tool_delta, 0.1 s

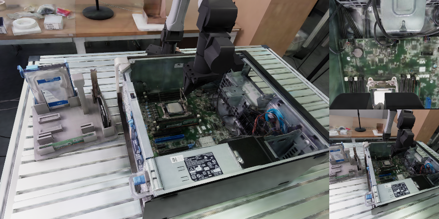R 120 417 478, 10 99 4, 26 1 -97, 0. Camera 512, 9 72 69, 99 -12 0

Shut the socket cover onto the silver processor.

R471504504499495498500
